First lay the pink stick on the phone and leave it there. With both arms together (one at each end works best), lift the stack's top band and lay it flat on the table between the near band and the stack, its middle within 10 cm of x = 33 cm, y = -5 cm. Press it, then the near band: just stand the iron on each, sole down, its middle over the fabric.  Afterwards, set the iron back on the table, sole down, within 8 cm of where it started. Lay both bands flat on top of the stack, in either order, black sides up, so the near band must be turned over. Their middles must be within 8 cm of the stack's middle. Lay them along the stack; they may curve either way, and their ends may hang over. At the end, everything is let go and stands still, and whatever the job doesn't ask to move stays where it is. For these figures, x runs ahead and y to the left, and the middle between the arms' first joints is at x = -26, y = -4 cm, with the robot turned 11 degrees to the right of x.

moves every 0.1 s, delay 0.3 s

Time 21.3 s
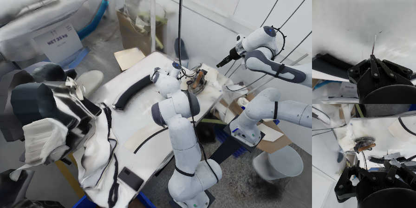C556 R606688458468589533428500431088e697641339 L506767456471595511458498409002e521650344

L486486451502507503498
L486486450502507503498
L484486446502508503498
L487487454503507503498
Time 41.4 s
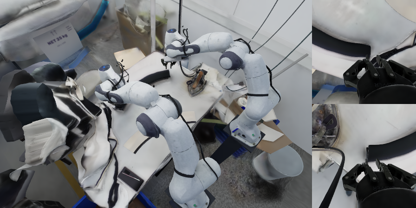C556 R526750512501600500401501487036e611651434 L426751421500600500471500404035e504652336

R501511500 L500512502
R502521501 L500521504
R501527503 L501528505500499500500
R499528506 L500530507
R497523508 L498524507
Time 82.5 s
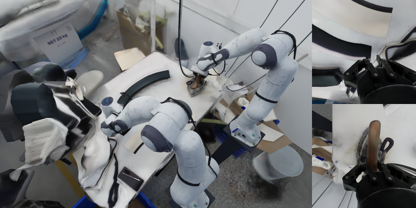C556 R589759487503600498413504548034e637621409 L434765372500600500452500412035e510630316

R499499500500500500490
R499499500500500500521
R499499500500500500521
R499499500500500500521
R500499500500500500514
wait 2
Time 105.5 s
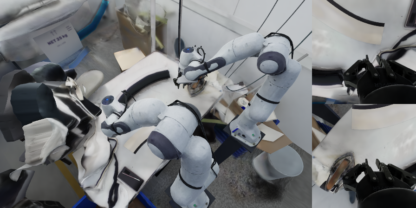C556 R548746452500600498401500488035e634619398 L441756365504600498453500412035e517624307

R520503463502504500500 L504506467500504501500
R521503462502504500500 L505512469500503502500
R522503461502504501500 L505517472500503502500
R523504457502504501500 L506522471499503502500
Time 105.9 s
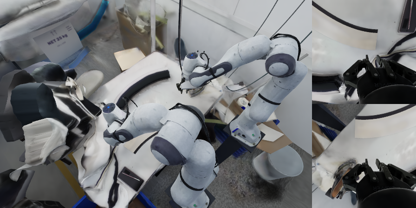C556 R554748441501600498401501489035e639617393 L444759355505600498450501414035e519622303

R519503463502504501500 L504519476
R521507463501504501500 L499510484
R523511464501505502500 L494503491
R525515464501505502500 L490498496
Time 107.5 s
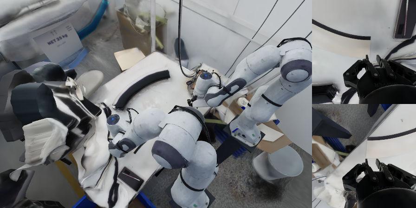C556 R572763417500600500400500494035e648615385 L447766344502600498447500415035e519621301

R502509500
R500506500
R500504500
R500504501
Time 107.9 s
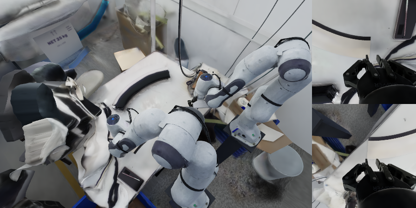C556 R573765417500600500400500494035e646615386 L448766344503600498447500415035e519621301

R500504501
R500504500
R500503500
hold
hold
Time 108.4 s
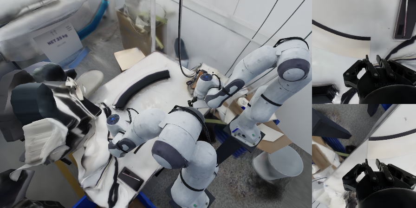C556 R574766417500600500400500495035e645615387 L448766344503600498447500415035e519621301

hold
hold
hold
hold
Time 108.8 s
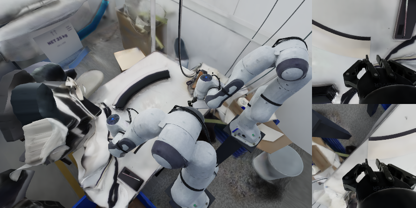C556 R574767417500600500400500496035e644615387 L448766344503600498447500415035e519621301

hold
R500510499 L499511503
R500518498501501500500 L498520505
R502525497 L497527507
R503527496 L496529509
R503521497 L497522509
R502517498 L498518509
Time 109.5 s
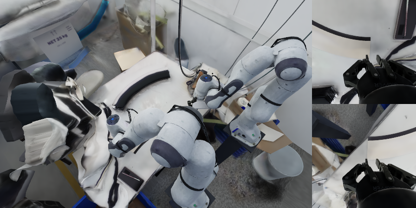C556 R573768417499600500400499497035e643616388 L447769343503600497447499415035e517622302

R501514499500500499500 L498514509503499500500
R500512500 L499511508504499500500
R500511501 L499511508504499500500
R500509502 L499508506504499500500
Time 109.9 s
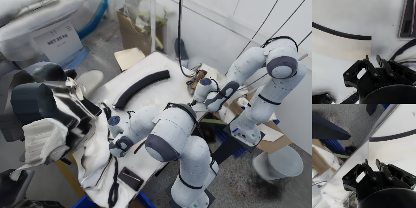C556 R574775416500600500400500498035e636617392 L447776344503600495445497416035e513625307

R500509502 L499508506503498500500
R499510503 L499509505503498500500
R499510503 L500510505504498500500
R499509503 L500508505504498500500
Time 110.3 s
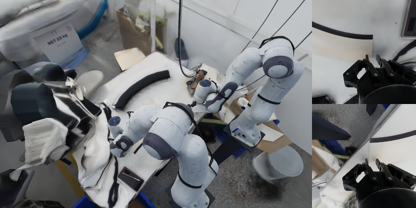C556 R574777415500600500400500499035e634618393 L447778345503600495445497417035e512627309

R499506502 L500506505504498500500
R498504502 L500506505503498500500
R498502502 L500506505503498500500
R498502502 L500506505503498500500
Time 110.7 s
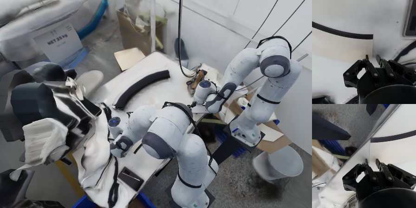C556 R575779416500600500400500499035e632619395 L446779345503600495445498417035e511627310

R499502502 L500506505503498500500
R499502502500499499465 L501506504502499500465
R500502501500500500465 L501505502501499500465
R500502501500500500466 L502505502501499500466
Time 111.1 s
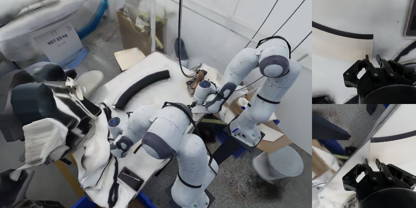C556 R574779416500600500400500499035e631619395 L446779345503600496445499416035e511627310

R504503499499500499483 L500506496500499500481
R504502498499500499492 L502507496500499500492
R504502498500500499492 L502506496500499500492
R504502498500500499492 L502506496500499500492
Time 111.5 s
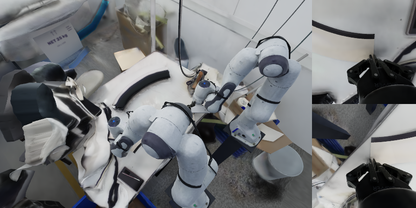C556 R573779417499600501400499498009e631619395 L446779347503600498446500416009e510627310

R504502498 L502506496
R503502498 L502506496
R503502498 L502506496
R504502498 L502506496
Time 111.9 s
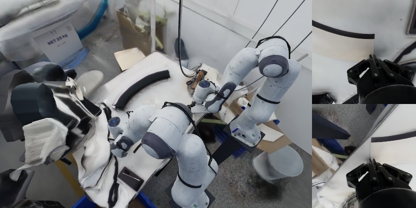C556 R573779417499600501400499499009e631619395 L446779347503600498446500416009e510627310

R504502498 L502506496
R504502498 L502506496
R503502498 L502506496
R503502498 L502506496
R503502498 L502506496
R503502498 L502506496
R503502498 L502506496
R503502498 L502506496
R501489499 L501492498
R499476500499500501492 L500478500501499499492
R498453501498499505492 L500455501505499496492
R497430502497499510492 L502432501508499492492
R494418508494498516492 L502420503510498485492
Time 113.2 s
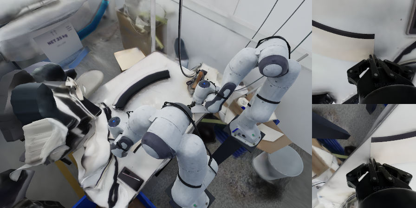C556 R573779417500600501400500499009e632619395 L446779347503600498446500416009e511627309

R494415511490498520492 L503416506510497480492
R494425512485499522492 L503426509510495477492
R493436511482500522492 L501439512508494476492
R489448510480501522492 L499453513506493475492
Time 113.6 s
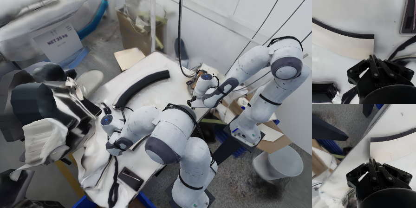C556 R571766420493600496400493500009e643616389 L444766349512599503447509416009e513624304

R483454510479502521492 L497463514505492475492
R478459511479503520492 L493472514504490475492
R475462513479504520492 L491477514503489474492
R473466514479505518492 L491481513501487474492
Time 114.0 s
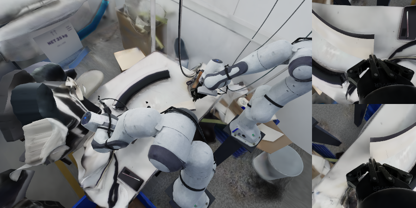C556 R571751427475595480403475505009e659614386 L445748352535593513458528414009e514623300

R473470516478506516492 L491481513499486475492
R472475518478507514492 L491481513497485476492
R471477519479508512492 L492479514496484476492
R471478521479509511492 L492479513494482477492
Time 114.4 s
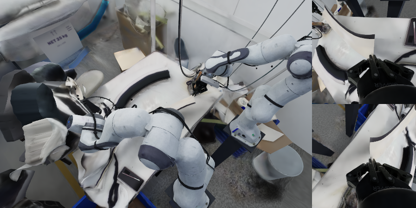C556 R568742433459583463409463519008e661615390 L444741356555581522475541412008e504628302

R471478521480509510492 L493479513493482477492
R472478522480511509492 L493480512492481478492
R472478523480512508492 L493480512492481479492
R472477523480514506492 L494481512491480480492
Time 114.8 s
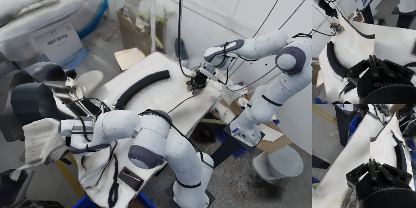C556 R564738439448571452415463537008e653615396 L442738360568567531499543410008e495635305

R472476524481514505492 L494481511490479480492
R472476524482515504492 L495482511490479481492
R472476524482516504492 L495482511489479482492
R472477524483517503492 L496483512489478483492
